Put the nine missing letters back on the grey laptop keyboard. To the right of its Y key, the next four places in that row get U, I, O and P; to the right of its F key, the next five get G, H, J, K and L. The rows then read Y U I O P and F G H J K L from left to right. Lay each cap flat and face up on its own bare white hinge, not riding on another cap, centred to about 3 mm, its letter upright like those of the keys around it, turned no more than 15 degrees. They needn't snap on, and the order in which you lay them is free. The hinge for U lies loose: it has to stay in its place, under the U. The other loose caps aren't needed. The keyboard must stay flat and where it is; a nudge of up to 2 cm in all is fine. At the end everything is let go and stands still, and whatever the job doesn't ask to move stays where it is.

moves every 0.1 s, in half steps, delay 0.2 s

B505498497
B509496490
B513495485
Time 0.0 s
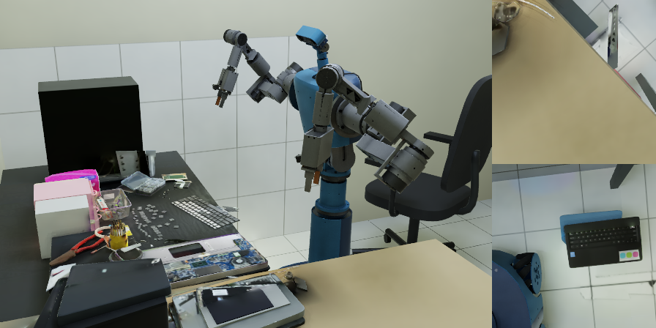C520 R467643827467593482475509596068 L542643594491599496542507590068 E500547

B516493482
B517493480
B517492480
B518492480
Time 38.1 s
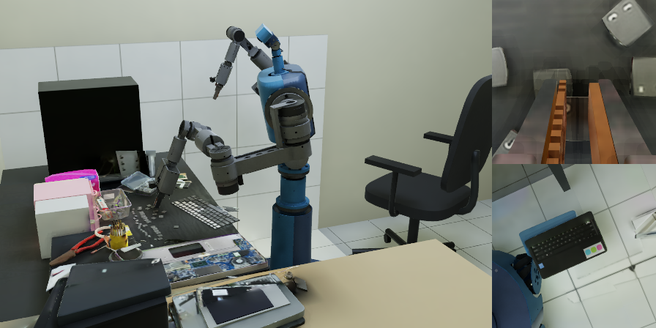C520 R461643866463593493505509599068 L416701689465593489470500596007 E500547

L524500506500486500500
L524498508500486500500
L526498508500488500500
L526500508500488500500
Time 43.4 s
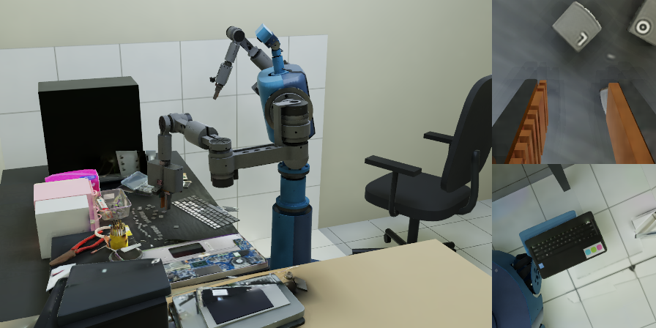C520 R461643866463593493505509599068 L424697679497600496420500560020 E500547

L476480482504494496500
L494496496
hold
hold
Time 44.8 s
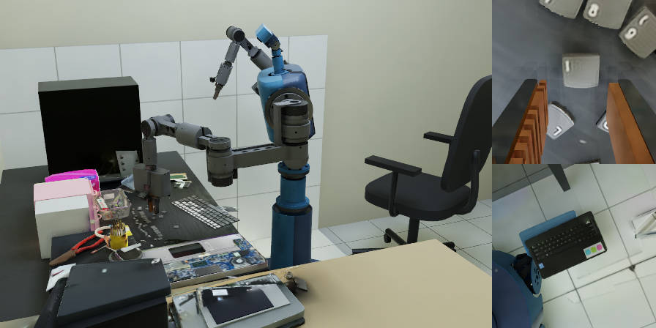C520 R461643866463593493505509599068 L417699673501600500417500556020 E500547

L500514502
L500516502
L500512500
L498508500
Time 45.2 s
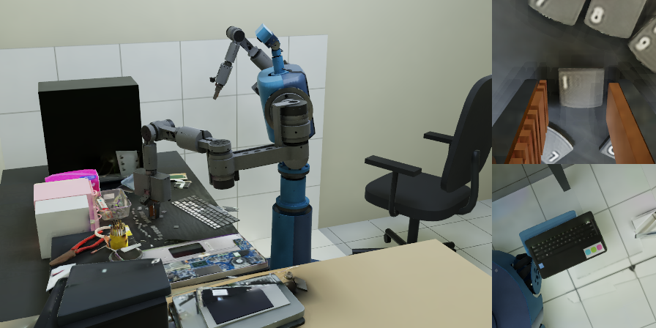C520 R461643866463593493505509599068 L417703673501600500417500556020 E500547

L498504500500500500490
L500502500500500500490
L500500500
hold
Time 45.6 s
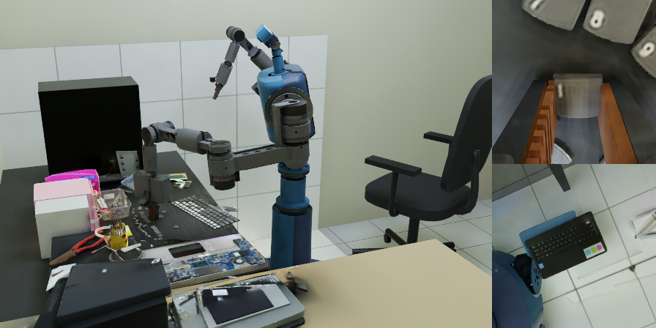C520 R461643866463593493505509599068 L417704673501600500417500556014 E500547

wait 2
L500490500500500500506
L500480500
L510486506500504500500
L520496510500506500500
L522500510500508500500
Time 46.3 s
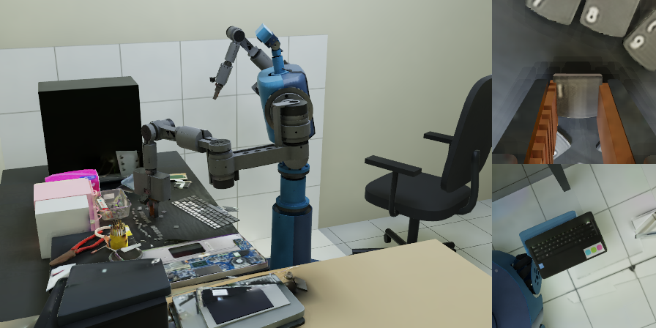C520 R461643866463593493505509599068 L417702673500600500418500557013 E500547

L522502510500508500500
L522502510500506500500
L522500510500506500500
L522500510500508500500
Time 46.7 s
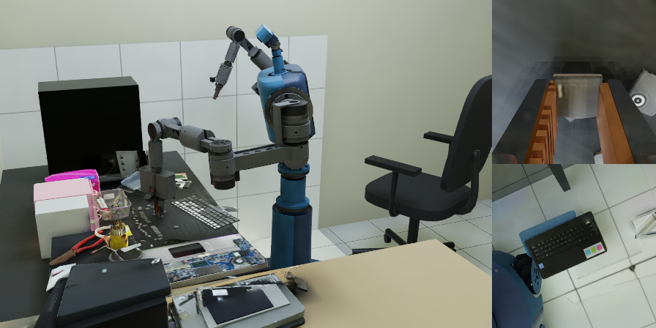C520 R461643866463593493505509599068 L422702676500600500421500562013 E500547

L522500510500508500500
L522500510500508500500
L522500510500508500500
L522500510500506500500
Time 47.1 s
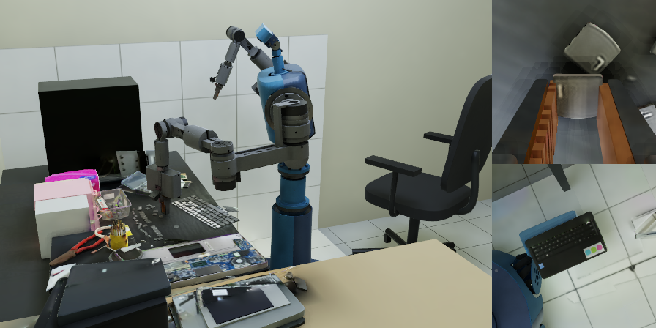C520 R461643866463593493505509599068 L426701678500600501425500566013 E500547

L522500510500506500500
L522502510500508500500
L524502510500508498500
L536484516500508498500
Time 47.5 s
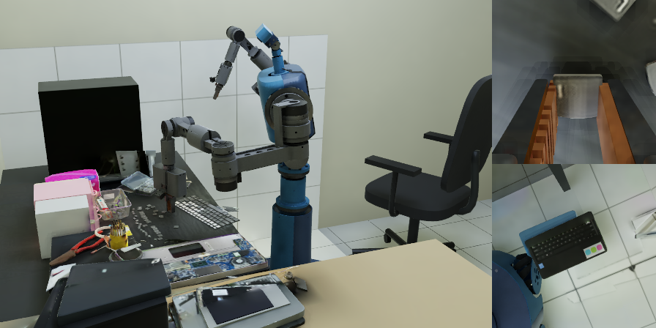C520 R461643866463593493505509599068 L431701680500600501429499570013 E500547

L548468522500508500500
L560458529500508500500
L568454533500508500500
L562458531500508500500
